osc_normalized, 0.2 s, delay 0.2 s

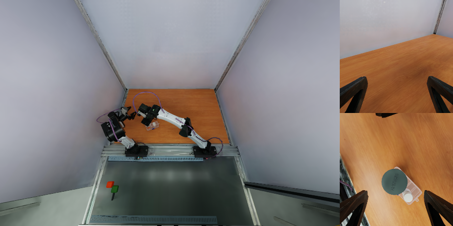R 228 210 177, 16 40 -90, 92 -40 -1, 77. L 344 362 159, 79 -61 -10, -61 -79 3, 82. Camera -162 6 967, 50 0 -86, 0 -100 0

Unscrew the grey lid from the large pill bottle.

[-0.002, 0.001, -0.001, 0.000, 0.000, 0.000, -0.64, 0.001, 0.000, 0.000, 0.000, 0.000, 0.000, -0.76]
